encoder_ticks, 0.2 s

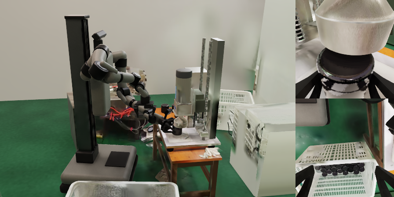R joints -54 73 -74 -141 -8 59 -58, 308 -192 170, 1 -2 -100, 100 -2 1, 89. L joints 4 -3 -38 -79 -5 -1 0, 507 -172 76, 77 -62 -17, -63 -78 0, 62. Camera 468 -1759 862, -9 94 -34, 100 9 0
1434,2875,1204,447,1961,2716,1389,89,2092,2017,1616,1151,1995,2033,2051,62

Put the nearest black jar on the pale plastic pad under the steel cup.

1434,2875,1204,447,1961,2716,1389,89,2084,1981,1624,1190,1979,2022,2054,52
